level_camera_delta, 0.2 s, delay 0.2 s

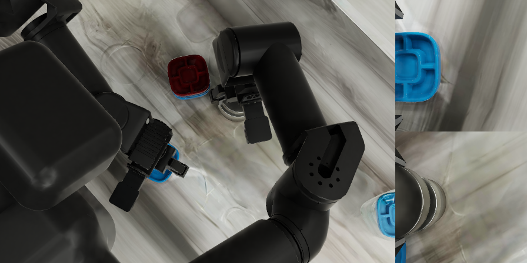R 90 1130 271, 1 100 2, -98 1 -21, 85. L -90 1183 139, 0 100 0, -88 0 48, 107. Camera 1201, 0 99 17, 100 0 0

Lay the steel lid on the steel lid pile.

R498519498499500501521 L499518499500500501468
